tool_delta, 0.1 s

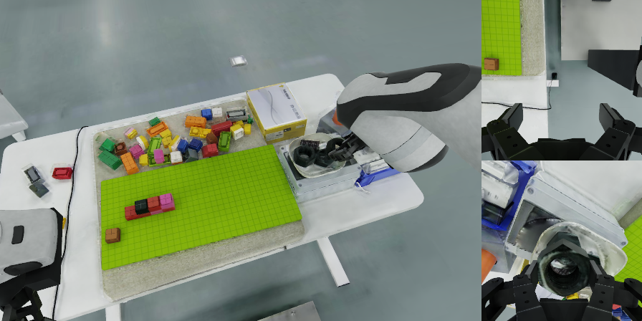R 253 617 464, -28 91 32, -67 5 -74, 52. L -292 505 100, 1 100 -3, 29 -3 -96, 85. Camera 809, 0 82 57, 100 0 0

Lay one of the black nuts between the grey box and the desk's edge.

R497498501500500500460
